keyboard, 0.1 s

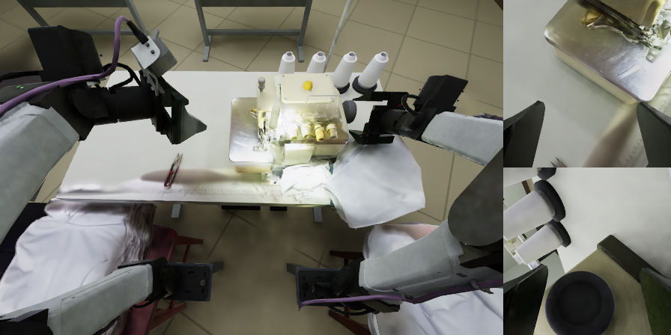R 305 475 380, -13 68 72, -3 73 -69, 87. L -139 343 289, 75 43 50, 56 -3 -83, 87. Camera 554, -2 91 41, 100 2 0

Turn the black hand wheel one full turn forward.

R> a2 i3
